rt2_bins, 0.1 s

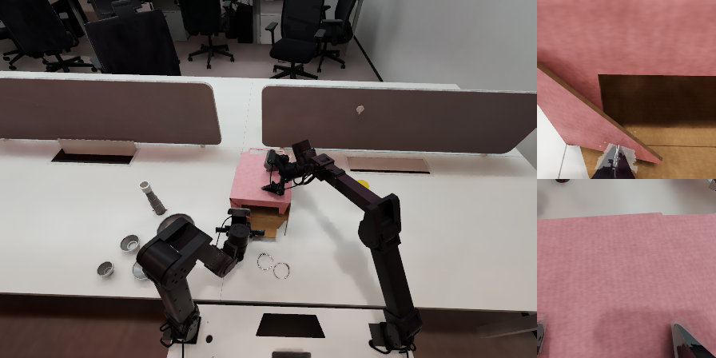R 469 83 134, 16 80 -58, 98 -18 1, 87. L 354 168 34, 92 -3 -39, -5 -100 -2, 0. Camera -100 75 817, 64 0 -77, 2 -100 2

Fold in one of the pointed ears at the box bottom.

0 128 128 128 128 128 128 0 128 127 128 128 128 128 255
